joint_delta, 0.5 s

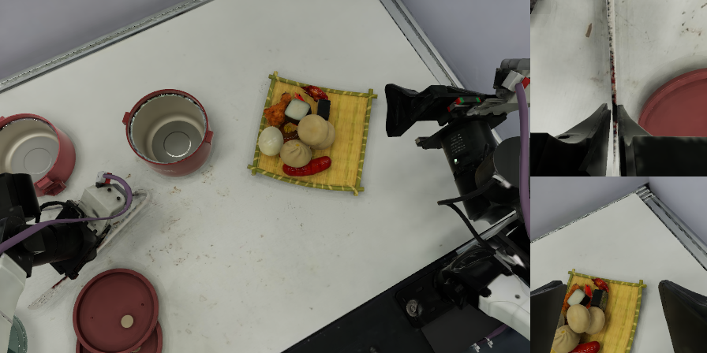R joints 9 37 34 -8 28 20, 284 -330 255, 93 -33 -14, -35 -90 -26, 87. L joints -9 111 80 -52 17 59, 358 228 48, 7 -30 -95, -94 -34 4, 6. Camera 158 2 775, 23 -14 -96, -48 -88 1

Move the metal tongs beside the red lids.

L505500519502507493494
